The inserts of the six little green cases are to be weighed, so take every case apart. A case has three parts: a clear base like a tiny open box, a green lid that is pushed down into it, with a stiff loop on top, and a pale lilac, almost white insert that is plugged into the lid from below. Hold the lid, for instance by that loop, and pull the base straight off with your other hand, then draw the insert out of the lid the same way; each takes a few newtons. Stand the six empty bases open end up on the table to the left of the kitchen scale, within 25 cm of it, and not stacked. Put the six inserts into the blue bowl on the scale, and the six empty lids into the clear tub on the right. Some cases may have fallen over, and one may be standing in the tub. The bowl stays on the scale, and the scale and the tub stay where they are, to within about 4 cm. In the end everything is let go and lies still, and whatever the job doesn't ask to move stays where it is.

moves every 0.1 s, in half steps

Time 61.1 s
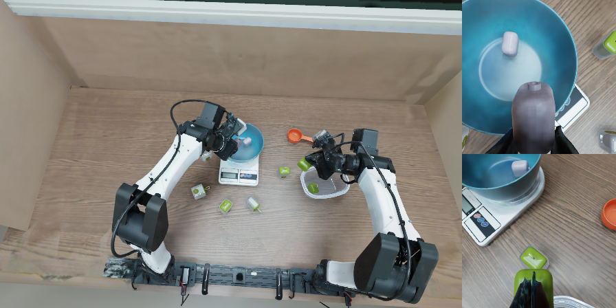C563 R561688339444570545572515567003 L500693351546585525568485428021

R593522480482550479498 L501522566493464541490
R593522478480550482498 L503522568495464541490
R593522478480550482498 L505528566495466539490
R593520478482550481498 L503536566495468539490
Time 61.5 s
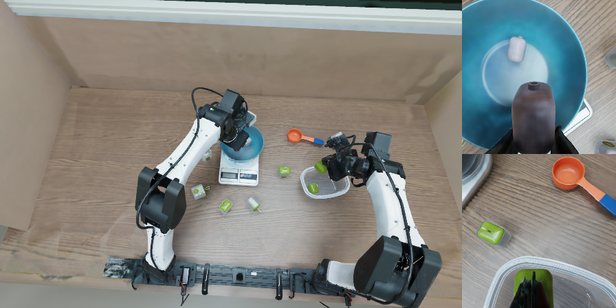C563 R577692338467580550589509545003 L507694357531593519577487438021

R589528479480548482498 L495552557497474534490
R585536479479544484498 L488564551501478532490
R563558481481534489498 L474580530498482530490
R543580482483526493498 L467590519498484528490
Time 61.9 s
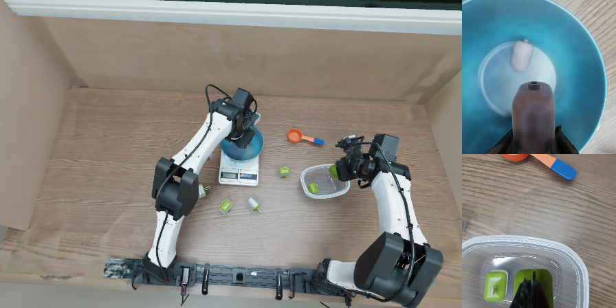C563 R589697337484585550596503527003 L509701361523596515581489443021

R520592480486518499498 L469586515502488526490
R508588477488512501498 L467586509502488524490
R502570478490508503498 L469578509502490524490
R500558480492506503498 L469564509502490522490
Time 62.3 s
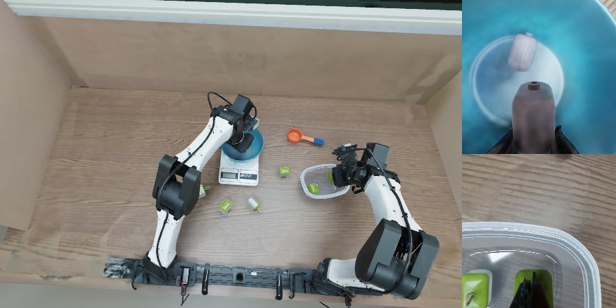C563 R590709336487587548597502523003 L508709361522596515582490444021

R501548484494506504498 L471552512504490522490
R499544484494506504498 L471550512504490522490
R499538484492506505498 L471548514506492522490
R499532484494504504498 L471548512504492522490
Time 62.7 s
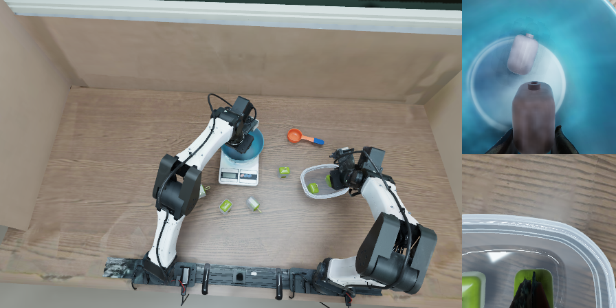C563 R591714336487587547597502522003 L508710361522596515582490444021

R499528486494504502498 L471546512504492522490
R501522490498504502498 L473542516506492522490
R502516496502504500498 L475542518508492519490
R504512500502504500498 L476540520508490519490
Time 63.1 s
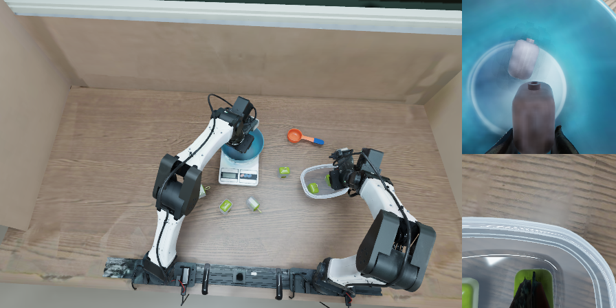C563 R591716337488586550598501522003 L509711362523596517582490444021

R502512494 L473540516506490520490
R499512490 L471540514506490522490
R499510488496504502498 L471540512504492522490
R499510488 L471540510504492522490
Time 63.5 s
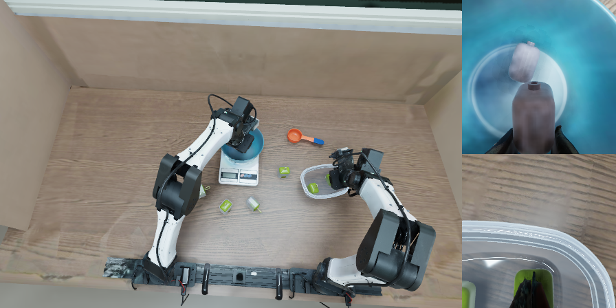C563 R591716338489586550598500522003 L509711362523596518582490444021

R497510488496504504498 L471538512504492522490
R499508490 L471538510504492522490
R500504494 L473534510504492520490
R500502496 L477522510503492516490
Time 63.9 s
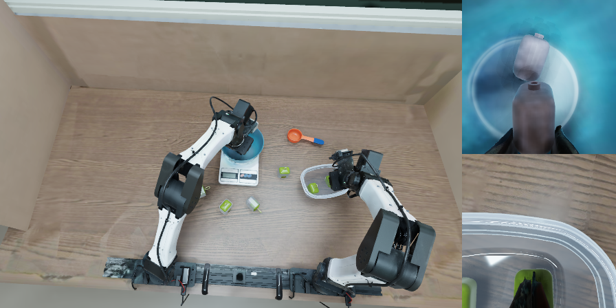C563 R591717336488586549598501521003 L507715363518597517583494445021

L483508509505494512490
L487500509505496508490
L493498507504498504490
L496500502
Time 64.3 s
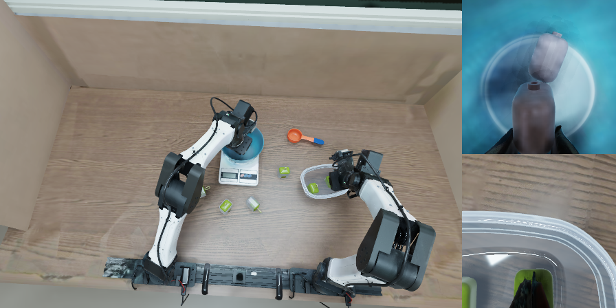C563 R591718336488587549598502520003 L506716364514597520585499447021

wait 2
L502494500
L502494500
L502494500
L502494500
L502494500
L502494500
L502494500
L502496500
L502496500
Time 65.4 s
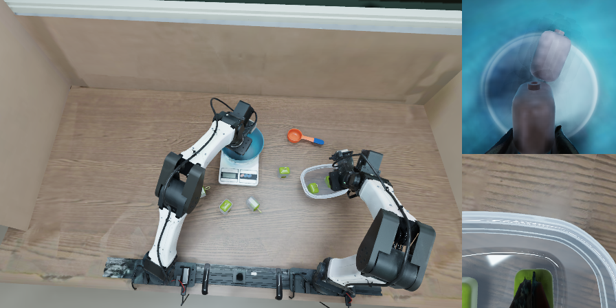C563 R591718336488586549598502520003 L505716364513597520585499447021

L500494500
L500496500
R500500500500500498515 L500496500500500500515
R500500500500500498515 L500496502500500500515
R500500500500500498511 L500494502500500500513
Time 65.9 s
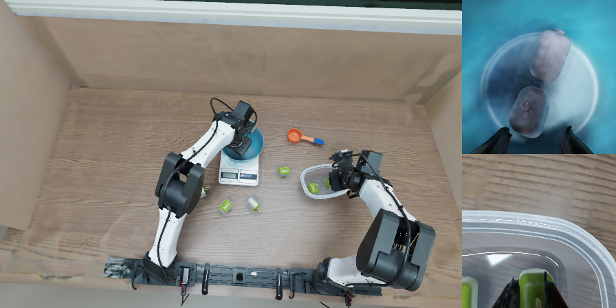C563 R591718336488586549598502520016 L505717364513597520585499447034

L500496502
L502494502
L502494502
R505470508506498498500 L505466510506500498500
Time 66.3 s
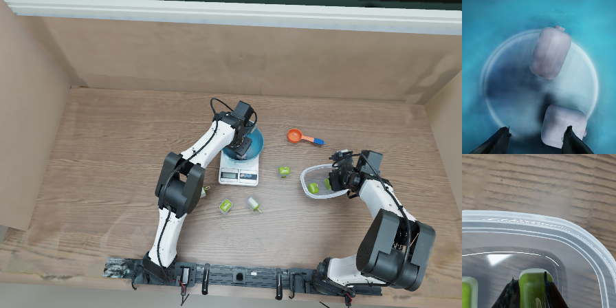C563 R591718336488586549598502520016 L505717363513597519585499447035

R509440515512498495500 L509436515511500493500
R501412516513490493500 L507422513513500493500
R498390520517484493500 L502416506512500495500
R471400518517468493500 L500412502510502495500
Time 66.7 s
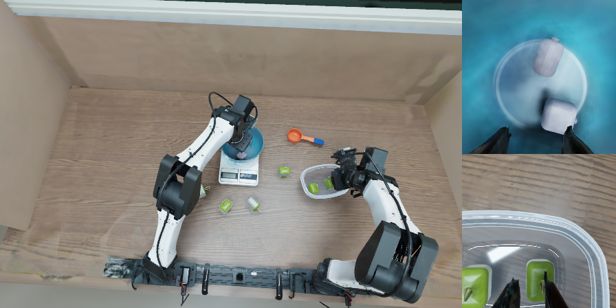C563 R590709334487587548597501524016 L505708364514597522585499447035

R445420514516454495500 L500416500508504495500
R428448508512446497500 L485432491508508495500
R420462508512440499500 L472444482510512495500
R422474508510440501500 L461462469513518493500
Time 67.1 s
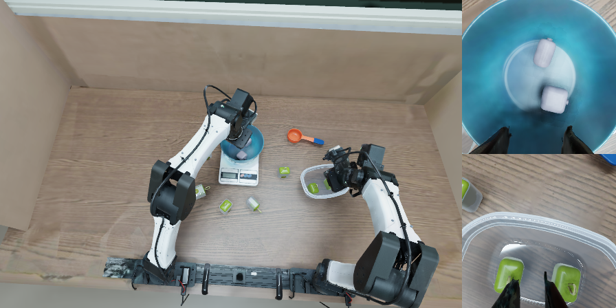C563 R580705332476587544589502546016 L504697361517595525583500444035

R422482508510440501500 L453480466517522491500
R422486508510440501500 L449496466519524490500
R422490506506442504500 L451502466519526490500
R424488506506442504500 L457506467521528488500
